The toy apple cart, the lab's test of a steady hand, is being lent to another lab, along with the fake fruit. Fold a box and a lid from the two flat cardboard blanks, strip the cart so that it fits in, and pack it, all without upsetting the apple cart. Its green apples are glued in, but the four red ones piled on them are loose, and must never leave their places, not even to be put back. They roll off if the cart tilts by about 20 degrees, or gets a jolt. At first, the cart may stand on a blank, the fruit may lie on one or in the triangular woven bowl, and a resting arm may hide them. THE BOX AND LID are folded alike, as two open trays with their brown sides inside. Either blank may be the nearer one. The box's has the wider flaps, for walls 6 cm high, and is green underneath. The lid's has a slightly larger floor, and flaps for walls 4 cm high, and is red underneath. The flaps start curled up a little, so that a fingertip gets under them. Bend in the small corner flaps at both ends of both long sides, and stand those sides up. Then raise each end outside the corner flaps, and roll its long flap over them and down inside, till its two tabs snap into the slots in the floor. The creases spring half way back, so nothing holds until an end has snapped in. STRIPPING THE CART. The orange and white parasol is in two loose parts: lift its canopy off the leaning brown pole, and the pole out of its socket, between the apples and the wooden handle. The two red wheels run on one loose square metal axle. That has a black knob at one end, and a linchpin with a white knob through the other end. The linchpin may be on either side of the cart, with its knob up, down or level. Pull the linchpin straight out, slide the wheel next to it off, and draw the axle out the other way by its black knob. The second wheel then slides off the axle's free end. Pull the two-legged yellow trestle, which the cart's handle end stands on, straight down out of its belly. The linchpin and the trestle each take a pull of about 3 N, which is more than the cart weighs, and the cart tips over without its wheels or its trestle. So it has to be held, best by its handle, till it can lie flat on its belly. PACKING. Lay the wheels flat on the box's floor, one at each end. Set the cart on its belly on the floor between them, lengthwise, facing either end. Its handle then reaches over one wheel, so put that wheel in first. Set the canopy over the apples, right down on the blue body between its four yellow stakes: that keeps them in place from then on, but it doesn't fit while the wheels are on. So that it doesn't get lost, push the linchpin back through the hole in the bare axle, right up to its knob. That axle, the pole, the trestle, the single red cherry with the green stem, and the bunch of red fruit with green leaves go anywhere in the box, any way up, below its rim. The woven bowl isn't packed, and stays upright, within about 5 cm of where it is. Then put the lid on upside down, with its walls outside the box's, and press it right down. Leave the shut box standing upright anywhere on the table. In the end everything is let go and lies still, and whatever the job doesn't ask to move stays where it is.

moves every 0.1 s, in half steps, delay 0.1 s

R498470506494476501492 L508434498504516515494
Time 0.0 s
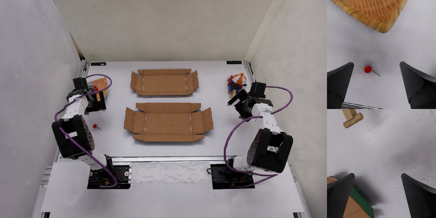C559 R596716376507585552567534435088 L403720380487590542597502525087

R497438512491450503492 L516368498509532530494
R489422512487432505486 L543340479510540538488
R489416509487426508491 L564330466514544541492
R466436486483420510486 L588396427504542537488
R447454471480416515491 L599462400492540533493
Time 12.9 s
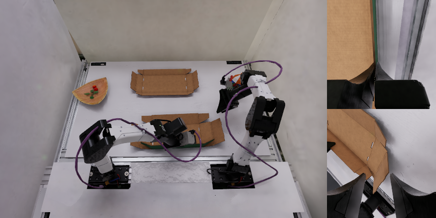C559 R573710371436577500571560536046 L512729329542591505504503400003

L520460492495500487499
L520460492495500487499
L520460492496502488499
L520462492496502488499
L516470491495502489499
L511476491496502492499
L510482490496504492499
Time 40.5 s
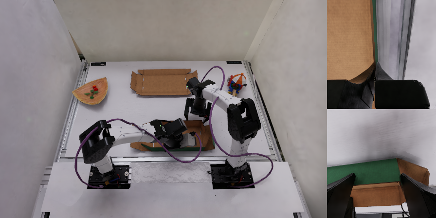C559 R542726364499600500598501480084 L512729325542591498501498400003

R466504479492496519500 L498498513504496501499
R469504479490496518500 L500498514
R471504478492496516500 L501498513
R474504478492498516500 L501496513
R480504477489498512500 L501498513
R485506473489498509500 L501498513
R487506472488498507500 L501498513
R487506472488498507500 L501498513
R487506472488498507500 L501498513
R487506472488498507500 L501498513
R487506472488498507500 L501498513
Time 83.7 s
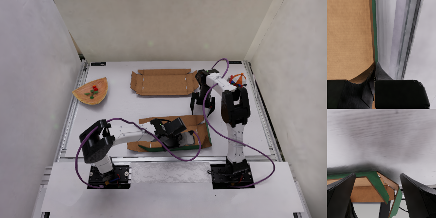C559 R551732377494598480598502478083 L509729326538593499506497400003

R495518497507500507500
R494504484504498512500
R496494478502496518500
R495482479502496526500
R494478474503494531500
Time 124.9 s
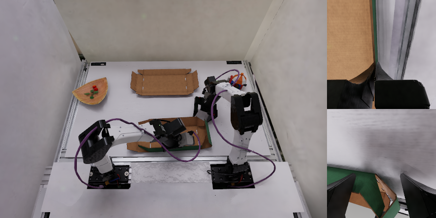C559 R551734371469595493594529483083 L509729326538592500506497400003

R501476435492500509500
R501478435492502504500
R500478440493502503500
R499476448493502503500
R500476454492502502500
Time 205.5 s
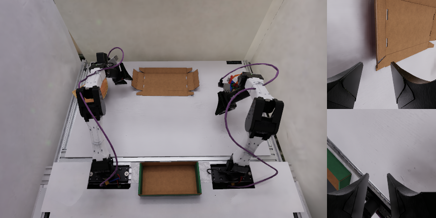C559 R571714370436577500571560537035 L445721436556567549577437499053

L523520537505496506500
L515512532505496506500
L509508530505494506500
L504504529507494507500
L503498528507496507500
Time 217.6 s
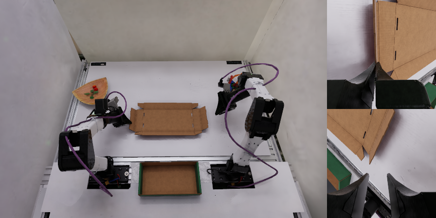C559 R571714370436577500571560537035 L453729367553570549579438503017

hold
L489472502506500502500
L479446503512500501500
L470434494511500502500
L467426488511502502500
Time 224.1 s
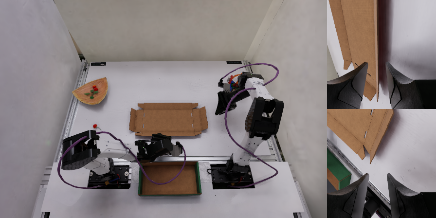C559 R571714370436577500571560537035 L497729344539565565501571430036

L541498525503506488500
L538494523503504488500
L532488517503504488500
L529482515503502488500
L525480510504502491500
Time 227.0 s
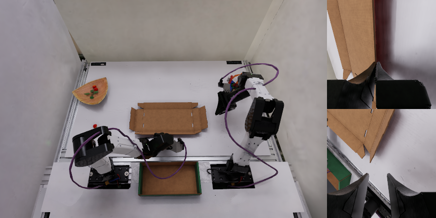C559 R571714370436577500571560537035 L499734349542563565500572430002

L508494498
L508494498
L508494498
L508494498
L508494498
L504498498501500498499
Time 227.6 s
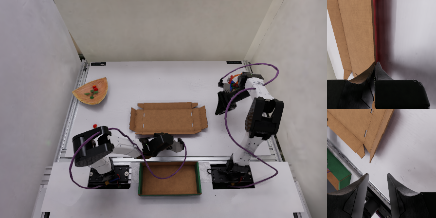C559 R571714370436577500571560537035 L500733350542563565501572430003

L497504498499500502499
L494504498
L494504498
L497504498
L495504497
L495504497
L495504497
L497504498
L495504497
L494504498
L496504499
L496504499
L495504497
L497504498
L513478495483500496499
L530452491469498489499
L544446467456500487499
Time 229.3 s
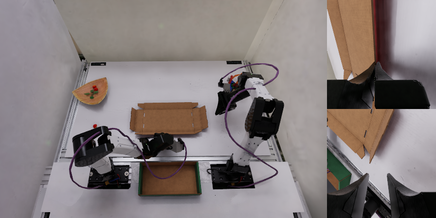C559 R571714370436577500571560537035 L501733349542565563501569428003

L549444446449502487499
L535476427442502497499
L520506417437504508499
L516514412434504511499
L517516410433504510499
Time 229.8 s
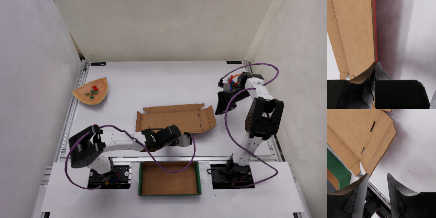C559 R571714370436577500571560537035 L510725342547577544506547412003

L519514409433502510499
L519508411432502507499
L517504425432502504499
L511504437433502503499
L504502452447502503499
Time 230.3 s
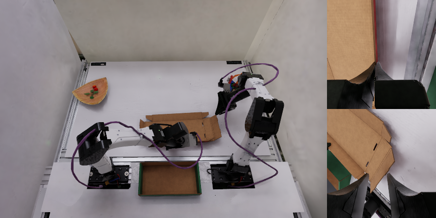C559 R571714370436577500571560537035 L515727331545588516504516401003

L497498469463500501499
L493510471476502503499
L489524473482502502499
L490532479486502503499
L491538482486500503499
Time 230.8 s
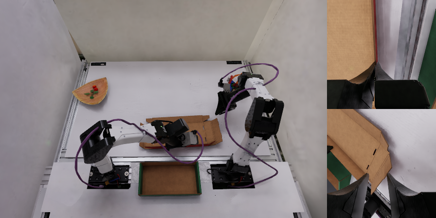C559 R571714370436577500571560537035 L515729328545589506504505400003

L493528486489500502499
L496516488490500500499
L500484490492500497499
L506458492493500493499
L506460492493500493499
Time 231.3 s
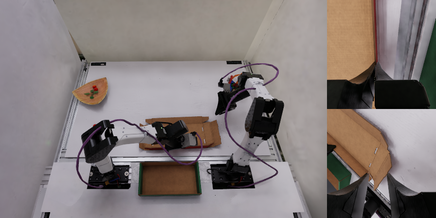C559 R571714370436577500571560537035 L514731328544590506504504400003

L506460492493500493499
L504462493495502494499
L504466493495502494499
L500474493495502497499
L498480492494502498499
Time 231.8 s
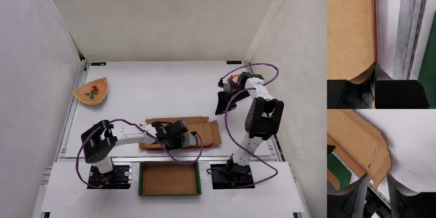C559 R571714370436577500571560537035 L514731328544590505504503400003

L494486491493504500499
L492490490493504503499
L488496489493504503499
L486500488492504504499
L485504487491506506499
L485504487491506506499
L485504487491504506499
L486502488492504504499
L486502488492504504499
L486502488492504504499
L486502488492504504499
L486502488492504504499
L486502488492504504499
L486502488494504505499
L488502492497504505499
L492502494
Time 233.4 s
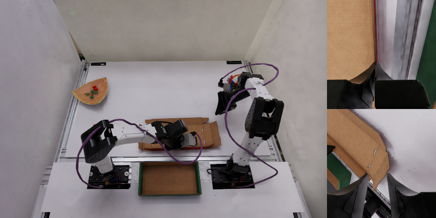C559 R571714370436577500571560537035 L513731326543590502503500400003

L494500498
L494500498
L494500498
L494500498
L494500498
L494500498
L494500498
L494500498
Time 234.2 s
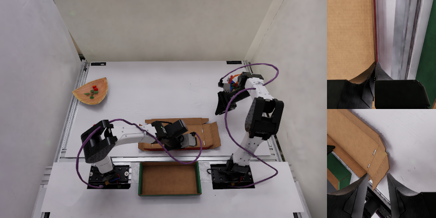C559 R571714370436577500571560537035 L513731326543590501503500400003

L495500497
L495500497
hold
hold
hold
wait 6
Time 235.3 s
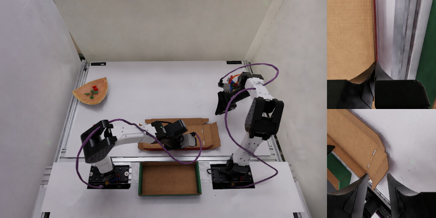C559 R571714370436577500571560537035 L513731326543590501502500400003

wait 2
R509528504504498501500
R520552506507498500500
R519556504506498502500
R501558506503500502500
R482554509501500506500
R468552507500500507500
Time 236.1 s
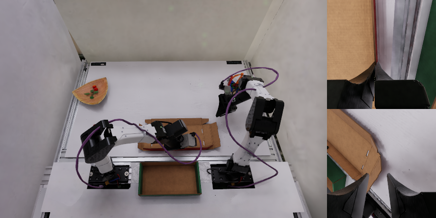C559 R573720370436577502572559538035 L513731326542591501502500400003

R464546507497500508500
R462538506497500508500
R466532508498500506500
R469528506
R472528503497502505500
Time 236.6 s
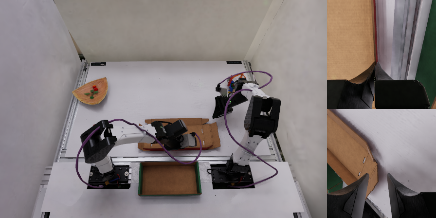C559 R569726371435576503571559539035 L513731326542591501502500400003

R476524500495502504500
R481520499495502504500
R484516499495500504500
R488514497495500504500
R486514495495500504500
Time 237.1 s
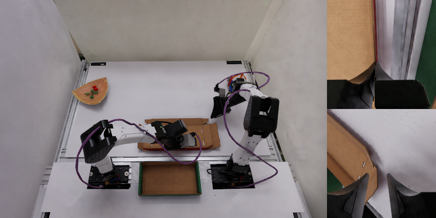C559 R568727372435576504571559538035 L513731326542591501502500400003

R490514490493500503500
R494516484490500500500
R495518482488498499500
R494516484488498499500
R493516486491498499500
R495516487491498499500
R495514487491498499500
R495514487491498499500
R495514487491498499500
R495514487491498499500
R495514487491498499500
R495514487491500499500
R496510488494500498500
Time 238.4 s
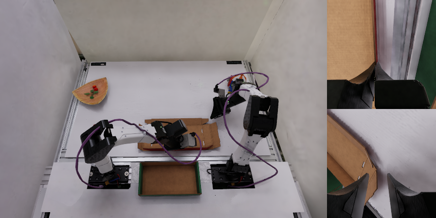C559 R567728371435576502571560537035 L513731326542591501502500400003

R498506492
R501502496
hold
hold
R481508504502500501500
R461516512503500502500
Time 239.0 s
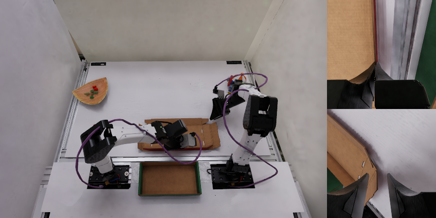C559 R567729370435576500571561536035 L513731326542591501502500400003

R445520513
R439522519505500506500
R458514520505502506500
R478508519505506506500
R491490520511506502490
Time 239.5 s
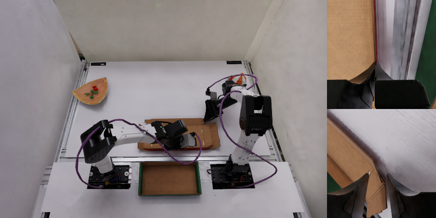C559 R558733370436576497570561537035 L513731326542591501502500400003

R496476519514506500490
R496474517516504498480
R497472515514504497486
R497472515515504496478
R495476514514504497486
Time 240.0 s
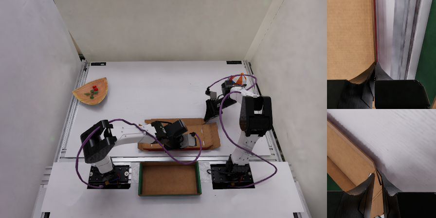C559 R558732370436577500572560536007 L513731326542591501502500400003

R495478511512502496493
R501484513513502495500
R500480510525508485500
R498476506536514476500
R498474503545520470498
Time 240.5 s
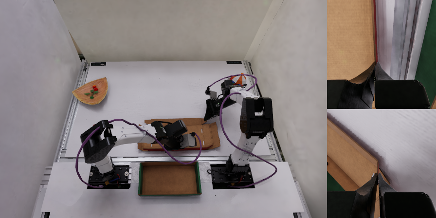C559 R556730369439579506575556535002 L512731326542591501503500400002

R497474508546524468498
R499478512546528468498 L507496504
R499482512543530469498 L507496507
R499484512545532470498 L508496506
R498484511545534473498 L508496506
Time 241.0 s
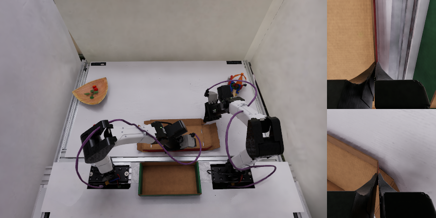C559 R555728366458585531589532533002 L512731325541591500502499400003

R498484511546536475498 L508496506
R498482511545538477498 L508496506
R500482514535528485498 L508496506
R500484517524518492498 L508496506
R505486518516506498533 L508496506
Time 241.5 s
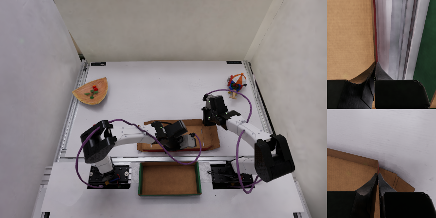C559 R554728364477582552597514522002 L512731325541591500502499400003

R508486517512500501533 L508496506
R510484517511500502528 L508496506
R509482518511498502500 L508496506
R527458511513500502500 L508496506
R541436504514500500500 L507496504
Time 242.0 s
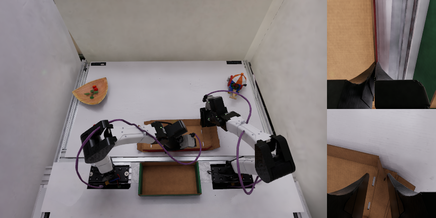C559 R555728363476582551597514522034 L512731325541591500502499400003

R552418494516500501500 L507496504
R556412489517498500500 L507496504
R535442449503504502486 L507496504
R515472411491508503486 L508496503
R494488373480512508477 L505496503
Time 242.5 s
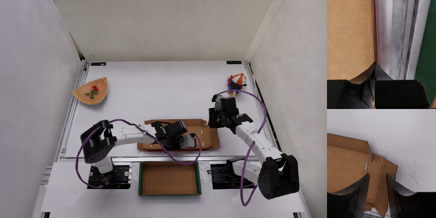C559 R563719357478581554597514520026 L512731325541591500501500400003

R487504348473518511486 L505496503
R486514336465520512483 L506498502
R490516336465526512493 L506498502
R495556386472526510500 L506498502
R497596433481524506500 L506498502
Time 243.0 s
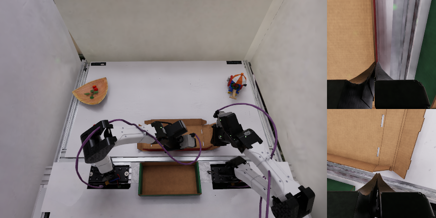C559 R557719326470586542595526515000 L512731326541591501501500400003

R500576507492520504500 L506498502
R492526565504514505500 L506498502
R478474611519508511500 L506498502
R477464627524502511500 L506498502
R476460628528496512500 L504498501
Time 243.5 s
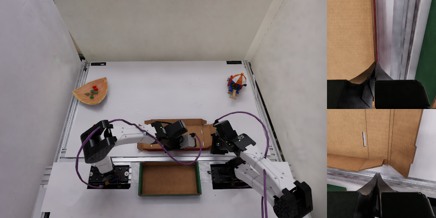C559 R560732326477593530597524501000 L512731326541591501501500400003

R477458630531494511500 L504498501
R482416597530496509500 L503498499
R487372566529496507500 L504498498
R515376566511490522520 L505498496
R548410571488482535520 L505498496
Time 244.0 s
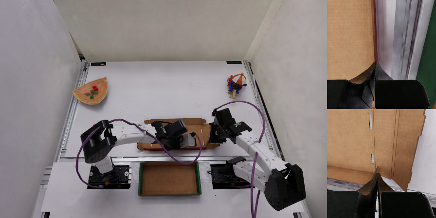C559 R558721339472589536596528504001 L512731326541591502502501400003

R578460570464474546537 L505498496
R576488559452460552522 L505498496
R546480543467454555515 L505498496
R529462536487460551500 L503498495
R510458521504470534500 L503498495
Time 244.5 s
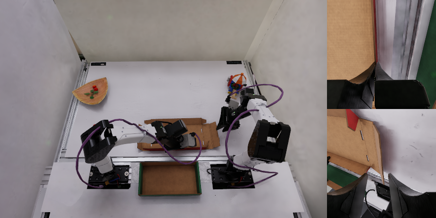C559 R574719351448585505585552497039 L512731326541591502502501400003

R499464509507482522500 L502498497
R494472501508490513500 L502498497
R497476505509494508500 L502498497
R499486502504498505500 L502498497
R499496494499498502500 L502498497
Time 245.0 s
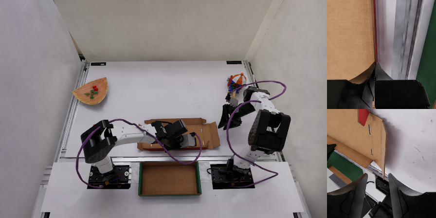C559 R574717351441581499581559503039 L512731326541591502502501400003

R499496497 L502498497
R501496498 L502498497
L502498497
L502498497
L502498497
L502498497
L502500497
hold
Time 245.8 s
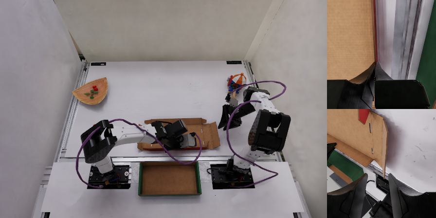C559 R574717350441581498581559502039 L512731326541591502502501400003

hold
R501498503
R502498504
R502498504
R502498504
R502522504505502513500
R503546502511504527500
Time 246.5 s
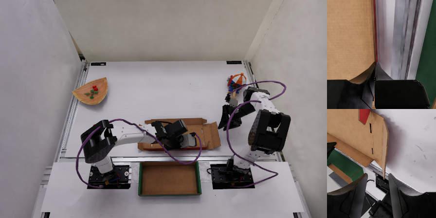C559 R574717350441580498580559503039 L513731326542591501502500400003

R484566499508504527500
R463576497506504523500
R454560507510500514500
R457546517512500508500
R469524520512500489487
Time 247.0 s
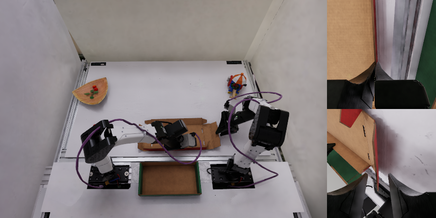C559 R571728347432573499573568501039 L513731326542591501502500400003

R483508518513502470487
R487496515512504455477
R494488515512506443486
R495486521512510440485
R498488525510514439494
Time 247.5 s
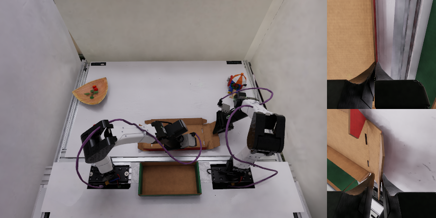C559 R567728348446584501584554508013 L513731326542591501502500400003

R498490521506516438500
R500488517506516438500
R501492520506516438500
R502496516504516440500
R502496516506516438500
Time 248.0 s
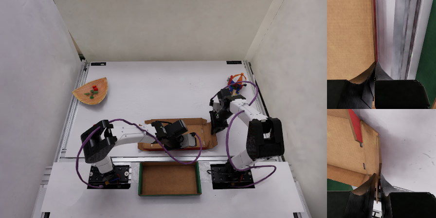C559 R564728347481598499598519508007 L513731326542591501502500400003

R500498514507516440500
R500500514507516440500
R500498514510516439500
R502500516510514439500
R502502516513514439500
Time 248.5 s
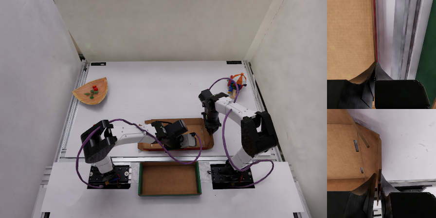C559 R562728347515599497599485507007 L512731326542591501502500400003

R502504516514512440500
R502504516514512440500
R502504516516510441500
R499504516516510441500
R499504516518508456500
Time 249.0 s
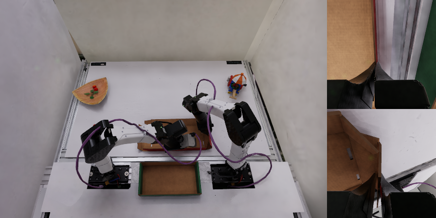C559 R562730347549587496587451507007 L512731326542591501502500400003

R497502515518506474500
R496500517518506491500
R494496515517506497500
R498498511514504497500
R500500507512502496500
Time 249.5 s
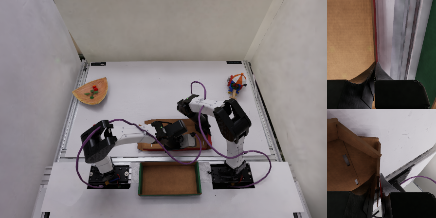C559 R562731347558582496582442505007 L512731326542591501502500400003

R502502504511502495500
R502502504511502495500
R502502504511502495500
R502502504511502495500
R502502504511502495500
R502502504511500495500
R502500504508498496500
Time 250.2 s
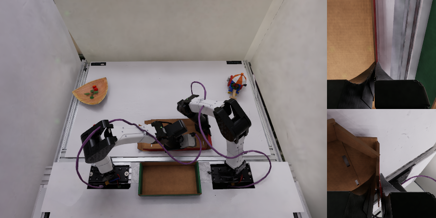C559 R562731347559581497581441502007 L512731326542591501502500400003

hold
hold
hold
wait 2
R496494507505500518510
R489488509508500534510
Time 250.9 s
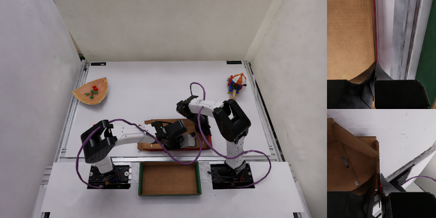C559 R562731347560580499580440502009 L512731326542591501502500400003

R484478509507500543516
R482466509505498547509
R474444506500496539510
R467428499496494531505
R483422518492500526507
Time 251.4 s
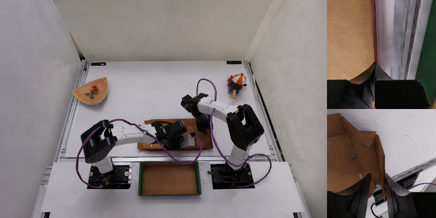C559 R559726348541591505591459498028 L512731326542591501502500400003

R502416540489504527500
R513440562487512530513
R521468572481514531511
R510488550481508524508
R498502552481504528511
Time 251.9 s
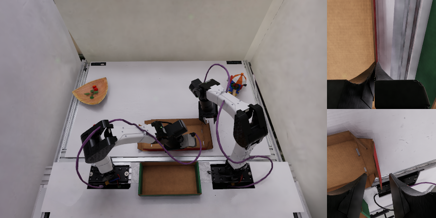C559 R561716361527596500596473489043 L512731326542591501502500400003

R494500559483506532510
R492492555490506529507
R496496567492510533511
R494502559490508532511
R492502555491506530508
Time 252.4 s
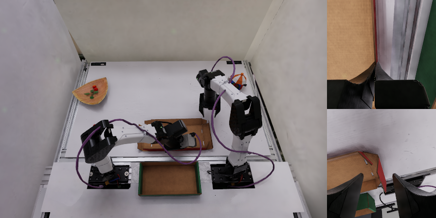C559 R560718371514599494598485483062 L512731326542591501502500400003

R491516542493508529510
R490524522491508528509
R484528516494508527507
R485530519496508524500
R488530518497506522500
